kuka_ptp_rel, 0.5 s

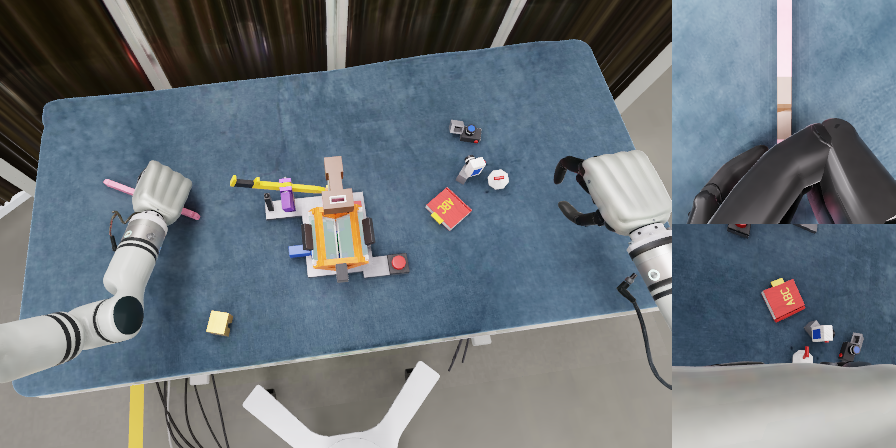R joints 17 -55 4 -111 -74 76 -23, 370 -361 177, 32 46 -83, 91 9 40, 26, tips -18 97 109, -35 119 134, -30 86 77, -42 86 60, -61 81 54. L joints -52 -94 -5 -66 40 47 69, 516 284 10, 13 23 -97, 87 -49 0, 22, tips 9 94 111, 33 114 140, 31 83 84, 45 84 67, 61 81 58. Camera 147 10 760, 35 -5 -93, -14 -99 0

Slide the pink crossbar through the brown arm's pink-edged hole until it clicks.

R: GRIP(32.1)
L: PTP_REL {A1 0.02, A2 -0.14, A3 0.01, A4 0.20, A5 -0.02, A6 0.02, A7 0.09}
L: GRIP(0.0)
L: SET_thumb({thumb_x -1.8, thumb_y 1.8, thumb_z -5.5})
L: SET_index({index_x -1.0, index_y -7.1, index_z -3.1})
